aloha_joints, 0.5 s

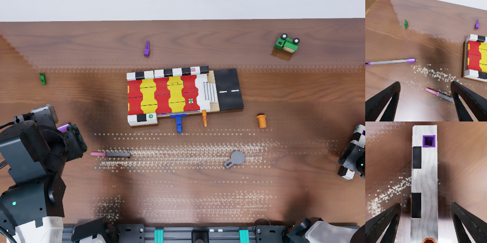R joints -48 86 33 -7 -10 -16, 229 -471 27, 45 -26 -85, -50 -86 -1, 65. L joints 17 48 45 -42 -1 0, 245 337 213, 69 25 -68, 33 -94 -1, 68. Camera 54 30 794, 35 2 -93, 0 -100 -2
[0.301, 0.833, 0.786, -0.730, -0.014, -0.003, 0.74, -0.839, 1.504, 0.573, -0.125, -0.177, -0.281, 0.71]

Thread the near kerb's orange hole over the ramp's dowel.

[0.301, 0.833, 0.786, -0.730, -0.014, -0.003, 0.74, -0.827, 1.532, 0.565, -0.112, -0.165, -0.263, 0.71]
